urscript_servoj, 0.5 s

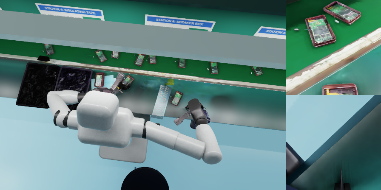R joints 47 111 -88 -114 -35 -25 39, 194 -504 12, 8 -8 -99, 70 71 0, 6. L joints -34 39 83 -121 -73 23 57, 349 -3 17, 64 -37 -67, -49 -87 1, 58. Camera -35 -198 1336, 23 4 -97, 14 -99 -1
servoj([0.8204, 1.9339, -1.5391, -1.9868, -0.6112, -0.4343, 0.6774]) # right
rq_move(235) # right
servoj([-0.5936, 0.6831, 1.4499, -2.1202, -1.2660, 0.3943, 0.9917]) # left
rq_move(44) # left

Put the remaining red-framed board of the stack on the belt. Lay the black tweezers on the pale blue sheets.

servoj([0.8264, 1.9515, -1.5200, -2.0020, -0.5946, -0.4496, 0.6965]) # right
rq_move(255) # right
servoj([-0.6101, 0.6793, 1.4308, -2.1419, -1.3005, 0.4196, 1.0153]) # left
rq_move(191) # left
